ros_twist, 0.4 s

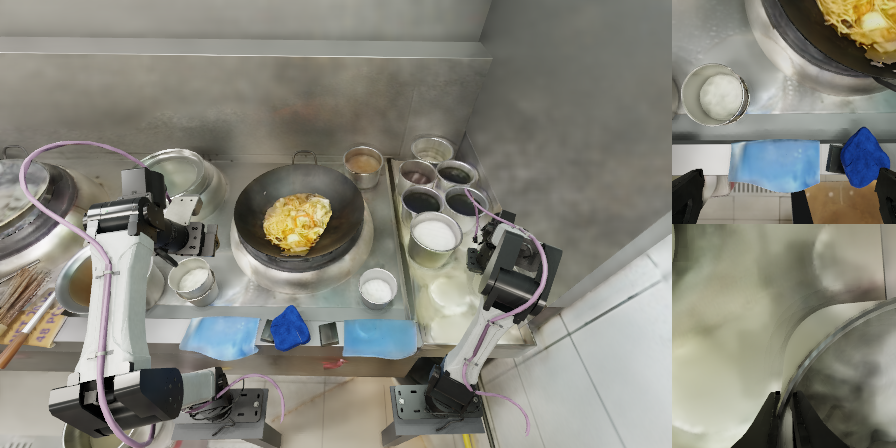R 354 -473 100, 15 -16 -98, -26 -96 12, 6. L 276 299 366, 46 -2 -89, -3 -100 1, 90. Camera -128 -9 917, 64 -2 -77, -2 -100 1

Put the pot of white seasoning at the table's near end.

right_twist: {linear: {x: 0.000, y: 0.000, z: -0.031}, angular: {x: 0.00, y: 0.00, z: 0.00}}
right_gripper: {position: 0.000}
left_twist: {linear: {x: 0.000, y: 0.000, z: 0.000}, angular: {x: 0.00, y: 0.00, z: 0.00}}
left_gripper: {position: 0.090}
